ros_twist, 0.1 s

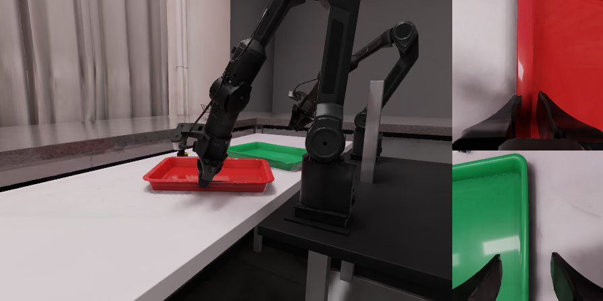R 248 -265 106, 51 12 -85, -21 -94 -25, 44. L 260 306 34, 42 -14 -90, 47 -81 34, 16. Camera -120 795 224, 53 -82 -19, -84 -55 1

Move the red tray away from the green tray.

right_twist: {linear: {x: 0.000, y: 0.000, z: 0.000}, angular: {x: 0.00, y: 0.00, z: 0.00}}
right_gripper: {position: 0.044}
left_twist: {linear: {x: -0.009, y: 0.053, z: 0.140}, angular: {x: 0.03, y: -0.05, z: 0.17}}
left_gripper: {position: 0.000}
